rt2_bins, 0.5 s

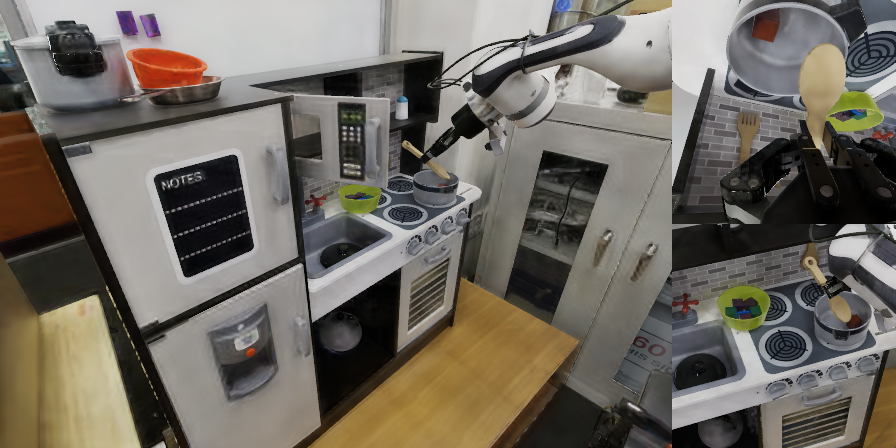R 776 -355 129, 64 25 -73, -37 93 -1, 19. Camera 234 444 468, 66 -57 -50, -67 -74 -4

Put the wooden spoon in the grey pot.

0 130 120 130 131 123 124 255
